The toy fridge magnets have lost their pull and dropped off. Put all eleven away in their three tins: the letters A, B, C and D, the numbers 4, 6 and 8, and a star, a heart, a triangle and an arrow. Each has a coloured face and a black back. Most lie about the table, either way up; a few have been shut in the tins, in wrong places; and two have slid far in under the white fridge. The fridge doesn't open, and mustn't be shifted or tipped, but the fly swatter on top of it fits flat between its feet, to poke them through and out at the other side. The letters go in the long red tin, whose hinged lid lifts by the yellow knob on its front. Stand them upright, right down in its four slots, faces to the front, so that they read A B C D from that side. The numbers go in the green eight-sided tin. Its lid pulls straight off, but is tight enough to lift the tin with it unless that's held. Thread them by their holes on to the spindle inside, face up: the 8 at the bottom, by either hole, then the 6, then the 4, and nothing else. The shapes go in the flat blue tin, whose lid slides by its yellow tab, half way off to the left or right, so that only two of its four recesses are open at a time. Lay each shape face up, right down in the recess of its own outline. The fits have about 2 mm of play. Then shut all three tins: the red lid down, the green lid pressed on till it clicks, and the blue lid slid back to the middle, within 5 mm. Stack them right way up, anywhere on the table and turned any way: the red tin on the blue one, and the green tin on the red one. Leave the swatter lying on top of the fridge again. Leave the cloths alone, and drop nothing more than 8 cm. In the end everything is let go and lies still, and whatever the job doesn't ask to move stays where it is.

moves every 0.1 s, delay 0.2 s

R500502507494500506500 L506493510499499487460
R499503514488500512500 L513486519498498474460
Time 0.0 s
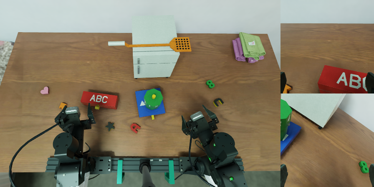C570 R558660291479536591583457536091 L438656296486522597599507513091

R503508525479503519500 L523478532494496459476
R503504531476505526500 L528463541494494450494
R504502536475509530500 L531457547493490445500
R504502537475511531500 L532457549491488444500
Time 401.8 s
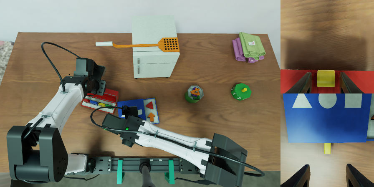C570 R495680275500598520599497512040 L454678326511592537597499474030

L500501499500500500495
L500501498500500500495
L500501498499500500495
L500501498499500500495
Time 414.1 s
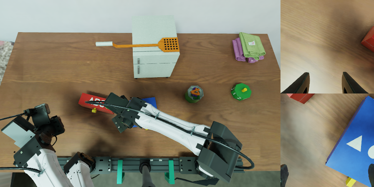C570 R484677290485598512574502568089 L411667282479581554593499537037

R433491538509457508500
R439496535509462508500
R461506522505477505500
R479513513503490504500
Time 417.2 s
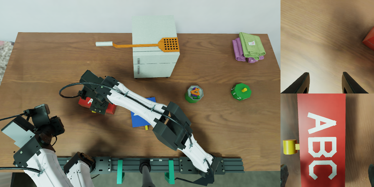C570 R455684308467594510528499596089 L411668282479582553593500538037

R507536493498499496500
R507532493498499496500
R506528493498499497500
R506521493498500497500
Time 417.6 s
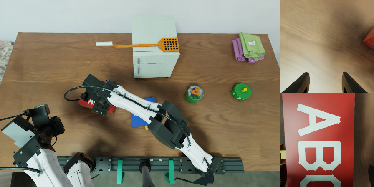C570 R455692308467594510528499596089 L411668282479582553593500538037

R507516493498499497500
R507514493498499497500
R506513493498499497500
R506512493498499497500
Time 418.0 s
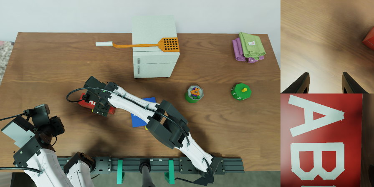C570 R455694308467594510528499596089 L411668282479582553593500538037

R506512493498499497500
R505510494499499497500
R503507496
R501504497
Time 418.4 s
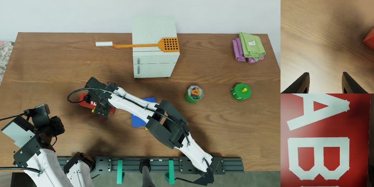C570 R456697307468594509528500596089 L411668282479582553593500538037

R500502498
hold
hold
hold
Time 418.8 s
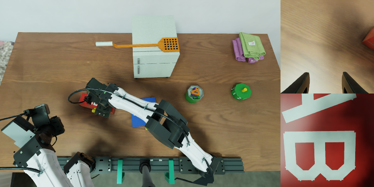C570 R457697306469595509528500596089 L411668282479582553593500538037

R499500499500500500460
R499500499500500500460
R500500500500500500480
R500500501500500500490
R500500501500500500490
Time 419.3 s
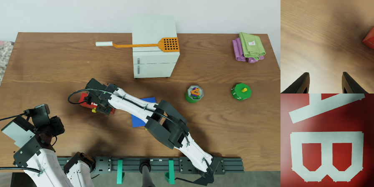C570 R456697306469595508527501596058 L411668282479582553593500538037

R500500501500500500490
R499498502
R498495502501500501490
R497486503
R498478502
R497464503
R495452504502500503490
R494443506503499504490
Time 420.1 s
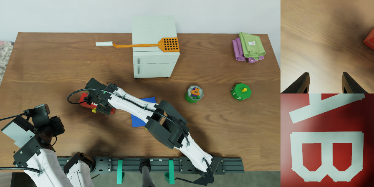C570 R459696305473596506527502596059 L411668282479582553593500538037

R491435508505499507490
R506440507506493510490
R526448504506489510490
R548451499505485510490
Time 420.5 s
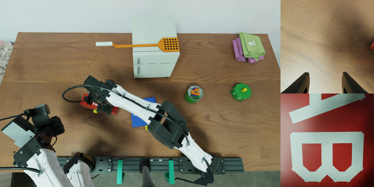C570 R461691303477597504526502597059 L411668282479582553593500538037

R557450502505484511490
R559451504505483513490
R558455502505482513490
R557460498505481512490
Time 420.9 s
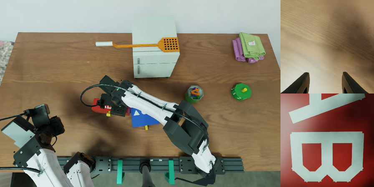C570 R482688300478598499512503599059 L411668282479582553593500538037

R557464497505480512490
R555467497505481512490
R555469497505482512490
R535479498504488511490
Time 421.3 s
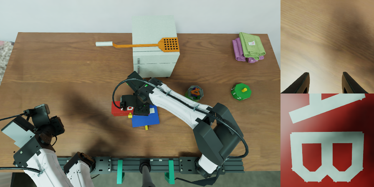C570 R505685298476597495497505600059 L411668282479582553593500538037

R516488500503494510490
R499488501503497509490
R494483501502499509490
R492480503503499509490
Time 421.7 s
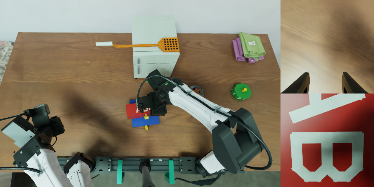C570 R517686297476597492489505599059 L411668282479582553593500538037

R492480503503500509490
R492480503503500509490
R492480503503501509490
R493481503503501508490
